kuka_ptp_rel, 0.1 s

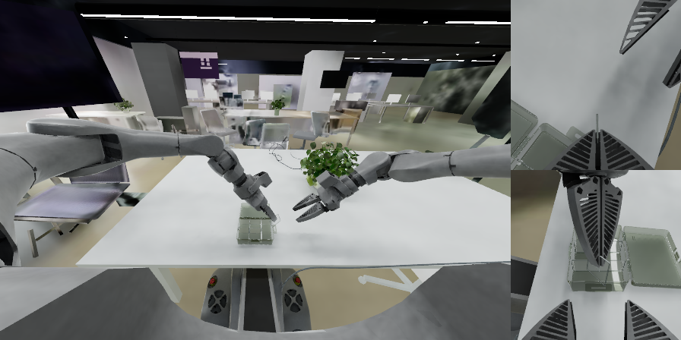R joints 32 -75 -145 -101 51 6 53, 187 -171 143, 2 71 -70, 100 -3 -1, 52. L joints -2 42 99 -104 -102 50 -1, 189 -71 111, 0 -56 -83, -82 -47 32, 1. Base. Camera -240 24 601, 87 -2 -50, -2 -100 2

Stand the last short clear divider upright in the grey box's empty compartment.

R: PTP_REL {A1 1.89, A2 0.50, A3 -3.18, A4 0.53, A5 0.58, A6 0.69, A7 0.13}
R: GRIP(51.3)
L: PTP_REL {A1 -1.51, A2 -1.23, A3 1.09, A4 0.00, A5 6.72, A6 0.64, A7 -5.28}
L: GRIP(0.0)
